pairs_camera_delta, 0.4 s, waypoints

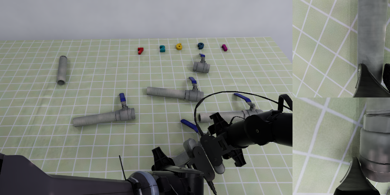R 201 132 561, -16 32 93, -41 -88 23, 43. L 49 200 495, -6 24 97, 42 89 -19, 23. Camera 551, -2 -62 -78

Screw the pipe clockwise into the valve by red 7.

R: position x=+0 y=+0 z=+0 rotation rx=-0.1 ry=+0.0 rz=+0.1 grip=-12 | L: position x=-4 y=-2 z=+8 rotation rx=+7.4 ry=-2.7 rz=+1.8 grip=+33
